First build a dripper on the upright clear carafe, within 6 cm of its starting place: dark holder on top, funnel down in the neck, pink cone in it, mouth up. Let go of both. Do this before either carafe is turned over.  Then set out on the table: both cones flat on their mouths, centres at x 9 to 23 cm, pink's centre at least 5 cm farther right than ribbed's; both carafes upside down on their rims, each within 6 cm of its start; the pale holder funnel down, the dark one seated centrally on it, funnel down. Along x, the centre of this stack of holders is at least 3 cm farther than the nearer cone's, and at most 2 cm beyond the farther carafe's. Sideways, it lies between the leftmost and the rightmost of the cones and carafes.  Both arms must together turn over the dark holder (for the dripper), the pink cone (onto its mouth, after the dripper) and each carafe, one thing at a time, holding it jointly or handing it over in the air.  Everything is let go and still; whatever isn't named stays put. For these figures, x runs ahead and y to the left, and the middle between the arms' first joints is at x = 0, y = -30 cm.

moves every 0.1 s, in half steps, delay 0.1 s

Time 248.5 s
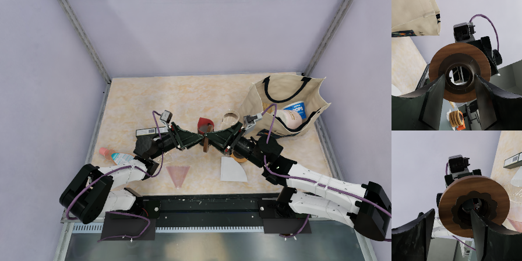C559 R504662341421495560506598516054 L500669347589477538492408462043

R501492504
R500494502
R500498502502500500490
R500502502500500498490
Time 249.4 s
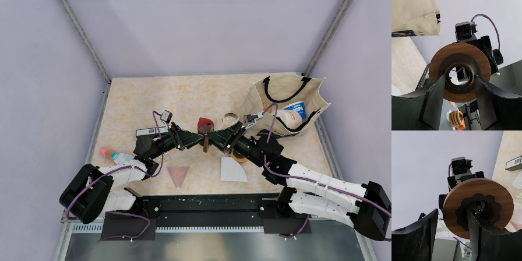C559 R504661341421493561506598518044 L500669347589477538492408462043

R500502498500500500460
R500498498500498502467
R500500498498498500469
R500500498498498500469
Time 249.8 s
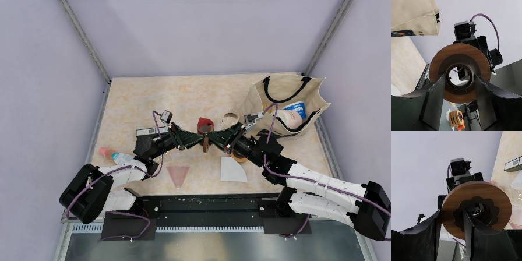C559 R504661342422494562506598518032 L500669347589476538492408462043

R499500496498498500469
R499500496
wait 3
L498500502502498502528
L498500502502498502528
L498500502500498502526
L496498503
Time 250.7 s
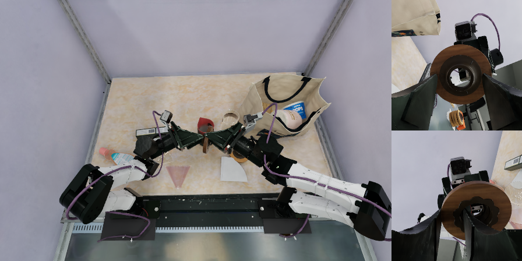C559 R504661341421495561506598517032 L500669347590477538493408462070

L488496504
R502496502 L481492505
R503502510499502494490 L467494507
R507506519498502488490 L455496511
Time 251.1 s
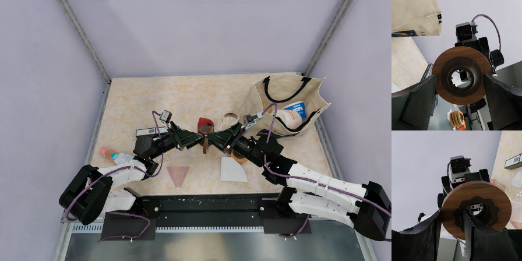C559 R504662341421495560506598517032 L499669348589477539493408462070

R511516533494502475490 L456500505
R515522546491502465490 L465500495500508498500
R516536552489502455490 L478500487499510496500
R514554552486498446490 L485500484499510496500
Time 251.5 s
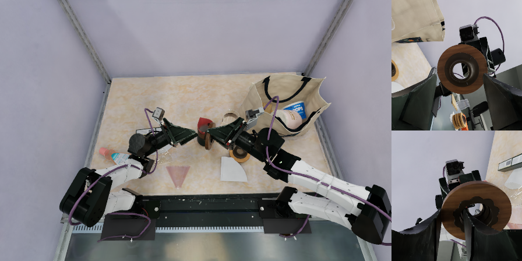C559 R506660347422504563516598513032 L493668351588477541495408460070

R514570549483496442490 L492504485498508498500
R515574546480496438490 L494508489496506499500
R519574546481496440490 L495508491494506499500
R521570545481496440490 L495508493494504499500
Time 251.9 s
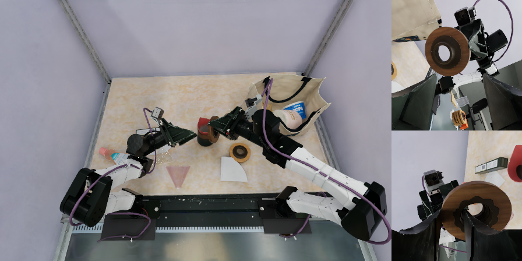C559 R508665356427528562539592505032 L492668350589476539493409460070

R525570545483496440490 L495508493496504499500
R527570544481496440490 L495506495
R531568546480496438490 L497502496
R536568549480496436490
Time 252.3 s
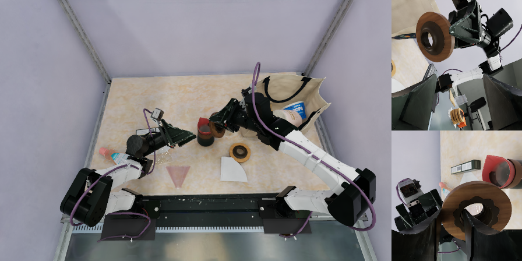C559 R510670364435549558560580498032 L492668349589476538492408461070

R540570552480498434490
R544572550479498432490
R548574549479500432490
R550572549479500430490
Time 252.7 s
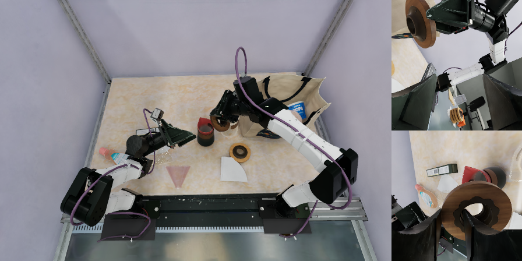C559 R511675372448566554576565494032 L492668349589476538492408461070

R554570548477500431490
R558568548477502431490
R562570545477502429490
R565568539477502431490
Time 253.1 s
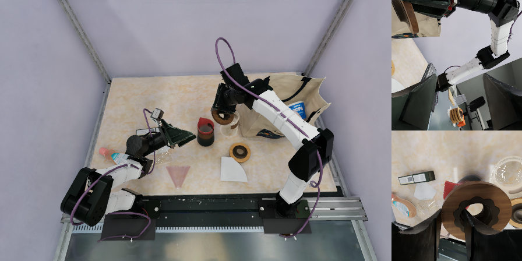C559 R513681384470583548591540489032 L492668349589476538492408461070

R560558521479500443490
R559552513480500448490
R558544507481500454490
R552536512485500458490
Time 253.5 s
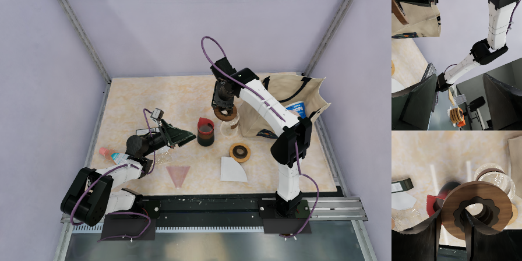C559 R516686389485589543597522487032 L492668349589476538492408461070

R550538511486500460490
R549540503484502464490
R546536499485502468490
R542536496488500472490
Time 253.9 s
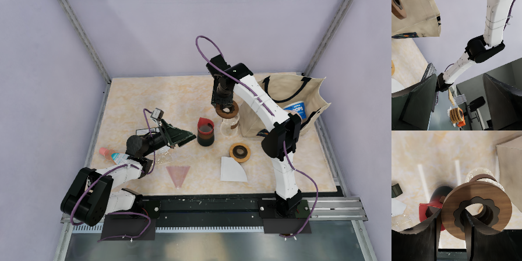C559 R517688392495591540598512487032 L492668349589476538492408461070

R540534494490500475490
R537534492491500479490
R533534493491500481490
R533536493491500481490
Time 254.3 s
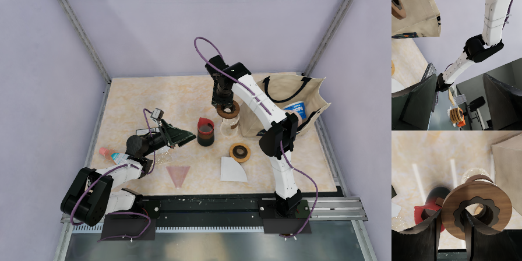C559 R518690392498592539599508486032 L492668349589476538492408461070

R533536493491500481490
R533536493491500483490
R531534493491500483490
R529530493491500483490
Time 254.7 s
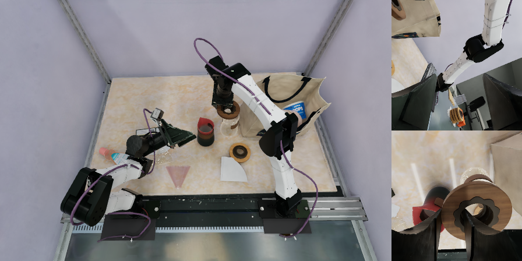C559 R519691392499592539599507486032 L492668349589476538492408461070

R530524495494500485490
R530524495494500485490
R528524496494500487490
R521520495494500489490
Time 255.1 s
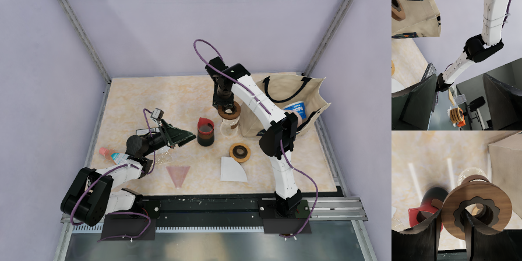C559 R521692392502593538599503486032 L492668349589476538492408461070

R513514494495500493490
R505506495
R501506494
R499504496
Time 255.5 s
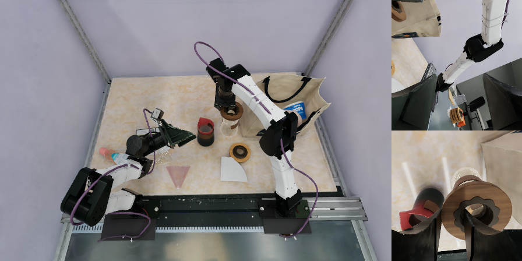C559 R523693392505593537599500486032 L492668349589476538492408462070

R498504498
hold
R496498501
R496494501
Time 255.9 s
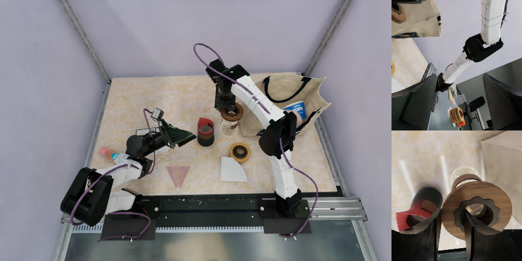C559 R523695391506594535599499486032 L492668349589476538492408462070

R496494501
R496494501
R496494501
R496494501
R496494501
R496494501
R496494501
R496494501
R498494502
R498496502
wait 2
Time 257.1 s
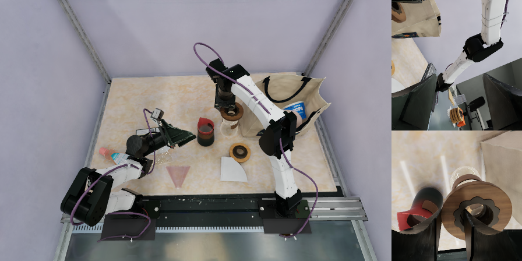C559 R523694392506593535599499486032 L492668349589476538492408462070

hold
R498504500
R498508500
R498520500
R498528500
R498530498
R498522498
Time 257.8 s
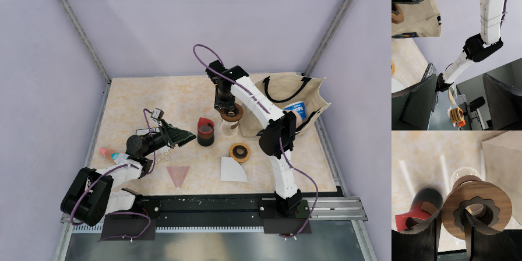C559 R523698391507594534599498486032 L492668349589476538492408462070

R498514502
R498512502
R500510500
R500504500
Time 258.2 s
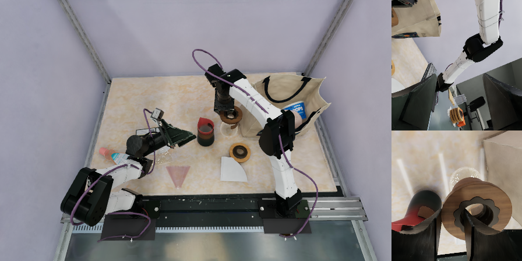C559 R523701392507594533599498486032 L492668349589476538492408462070

R500506498
R500506498
R498506498
R500504500
